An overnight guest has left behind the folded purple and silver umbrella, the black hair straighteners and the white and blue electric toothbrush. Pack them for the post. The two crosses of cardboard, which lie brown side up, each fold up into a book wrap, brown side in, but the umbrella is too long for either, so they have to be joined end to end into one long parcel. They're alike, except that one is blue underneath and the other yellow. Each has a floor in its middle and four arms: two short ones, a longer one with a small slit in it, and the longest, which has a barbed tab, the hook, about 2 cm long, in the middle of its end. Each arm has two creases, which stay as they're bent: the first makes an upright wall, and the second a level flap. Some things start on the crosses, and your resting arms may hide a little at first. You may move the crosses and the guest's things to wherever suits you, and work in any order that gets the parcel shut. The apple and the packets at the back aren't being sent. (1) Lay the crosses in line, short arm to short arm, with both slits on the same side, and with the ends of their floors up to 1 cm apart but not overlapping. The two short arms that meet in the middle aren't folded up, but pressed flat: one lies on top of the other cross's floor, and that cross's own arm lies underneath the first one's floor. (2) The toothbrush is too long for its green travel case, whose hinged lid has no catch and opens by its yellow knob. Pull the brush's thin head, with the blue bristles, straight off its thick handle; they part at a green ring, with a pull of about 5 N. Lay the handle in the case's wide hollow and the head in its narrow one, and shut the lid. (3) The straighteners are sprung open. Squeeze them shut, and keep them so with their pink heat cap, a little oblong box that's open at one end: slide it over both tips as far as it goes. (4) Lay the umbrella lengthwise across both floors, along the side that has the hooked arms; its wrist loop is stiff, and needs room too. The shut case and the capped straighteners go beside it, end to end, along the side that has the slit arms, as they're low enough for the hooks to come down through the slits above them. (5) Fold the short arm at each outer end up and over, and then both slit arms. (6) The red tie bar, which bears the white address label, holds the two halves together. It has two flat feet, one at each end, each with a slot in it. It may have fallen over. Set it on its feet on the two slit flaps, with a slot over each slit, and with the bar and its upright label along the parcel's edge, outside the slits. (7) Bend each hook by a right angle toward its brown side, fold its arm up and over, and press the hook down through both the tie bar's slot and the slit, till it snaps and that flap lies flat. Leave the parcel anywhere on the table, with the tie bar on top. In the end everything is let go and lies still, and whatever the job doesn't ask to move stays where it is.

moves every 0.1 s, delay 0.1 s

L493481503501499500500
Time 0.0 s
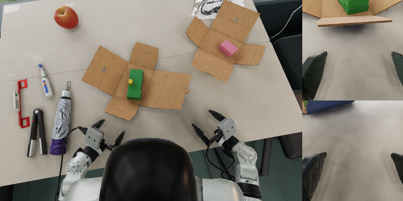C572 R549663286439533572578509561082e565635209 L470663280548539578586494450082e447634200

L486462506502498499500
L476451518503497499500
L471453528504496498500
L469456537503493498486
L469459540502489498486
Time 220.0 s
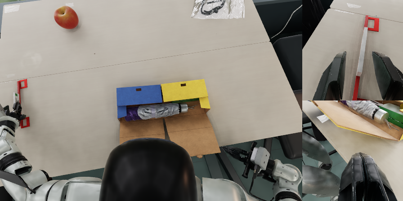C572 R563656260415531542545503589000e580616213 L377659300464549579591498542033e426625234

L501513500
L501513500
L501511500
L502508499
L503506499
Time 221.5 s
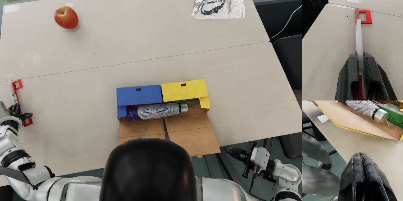C572 R563656260415531542545503589000e580616213 L377663301463549579590499543005e427626237

L501502499
L501502499
L501502499
L500502499
L500502499
L500502499
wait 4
L505487501499502500496
L510472504499503500496
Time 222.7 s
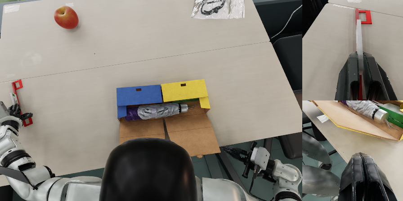C572 R563656260415531542545503589000e580616213 L377663300464549579591499542005e427626236

L522470512500508499496
L530471522503511500496
L534471527506513502496
L521474520506509504496
L521475520506509503496
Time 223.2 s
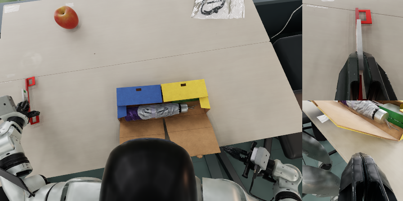C572 R563656260415531542545503589000e580616213 L389659303476555580595497530005e426624231

L525476521505510503496
L533475524505513503496
L522477519504509503496
L523477518505510503496
L528477520505511503496
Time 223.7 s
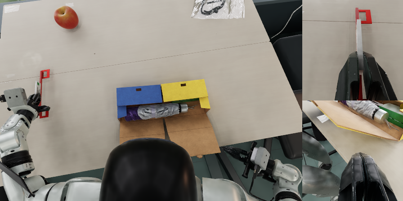C572 R563656260415531542545503589000e580616213 L401656309488554583599497516005e426624232

L536475523505514503496
L523478517505510503496
L523479515504510502496
L529478516505512502496
L538476518505514502496
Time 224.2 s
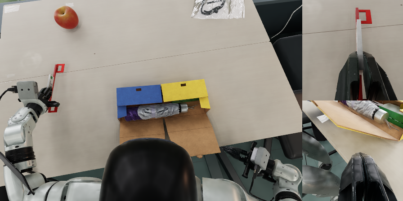C572 R563656260415531542545503589000e580616213 L414653314501554584600497501005e426623233

L525479514505510502496
L526479513505510502496
L530479513505512502496
L539477515505515501496
L525480511504510501496
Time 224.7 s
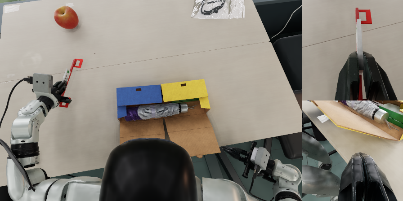C572 R563656260415531542545503589000e580616213 L428649318517553583598497483005e426622237

L526481510504511501496
L530480510505513502496
L539477512505515502496
L540479510505516502496
L540480508504516501496
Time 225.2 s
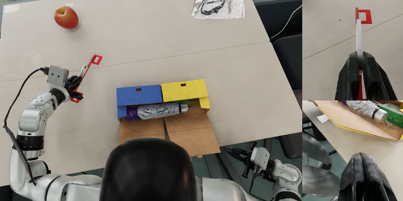C572 R563656260415531542545503589000e580616213 L444646321533553578593496464005e426621242

L537482507504516501496
L537483506504516501496
L539485505504517501496
L534486504504515501496
L534486503504515501496
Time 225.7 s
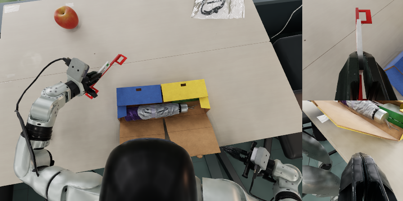C572 R563656260415531542545503589000e580616213 L462642322552552567581495441005e428620249

L536487503504516500496
L532487503505515500496
L531488502505515501496
L533488501505517501496
L528487502505514500496
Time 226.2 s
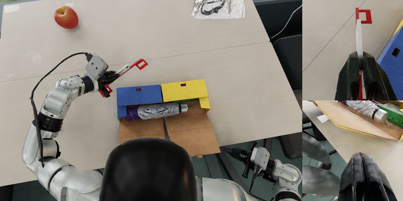C572 R563656260415531542545503589000e580616213 L478641320567552552563495423005e432620256

L528490501505514500496
L532490499505517499496
L527488500506514499496
L526490500505514500496
L530489499505516500496
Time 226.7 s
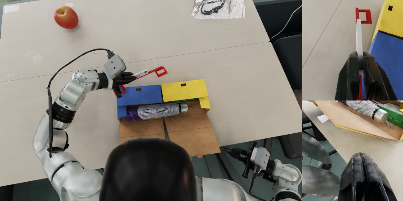C572 R563656260415531542545503589000e580616213 L492642317578552534543494410005e437621263

L526488500506514499496
L521490501505512499496e514501512
L521490501505512499496
L522487502506511498496
L516488504507509499496
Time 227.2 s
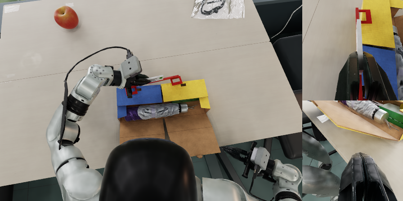C572 R563656260415531542545503589000e580616213 L504642314584551516523493403005e444622269

L510488503506506499496
L507491505506504499496
L506493505505503499496
L506494505506503498496
L506493505506503498496
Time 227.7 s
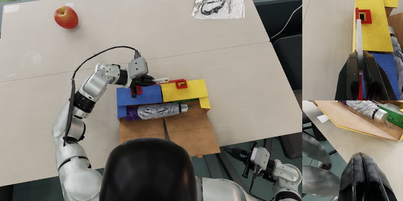C572 R563656260415531542545503589000e580616213 L508644313585552509515493401005e447622271

L506493505506503498496
L505494505505503498496
L504493505505502498496
L503491506505501499496
L502490505505501499496
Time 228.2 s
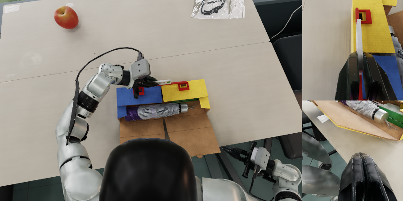C572 R563656260415531542545503589000e580616213 L510646313586551507511494401005e448623271

L501490505505500499496
L500490505505500499496
L501490505505500499496
L500490505504500499496
L500490505504500499496
L501491504503500499496
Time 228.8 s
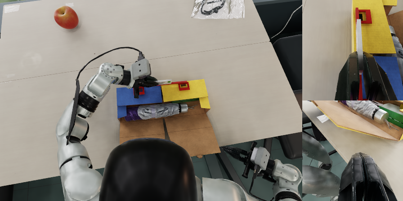C572 R563656260415531542545503589000e580616213 L510646313586551507511496401005e449623271

L500493503
L500496502
L500498501
hold
hold
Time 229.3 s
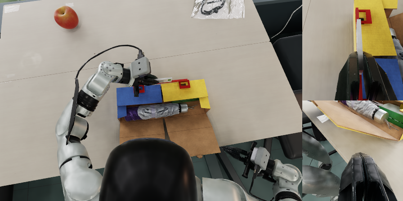C572 R563656260415531542545503589000e580616213 L510644314586550508511498401005e449622271

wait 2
L500503500
L500505499499500502496
L501507499
L501510499
L501508499
L501506498
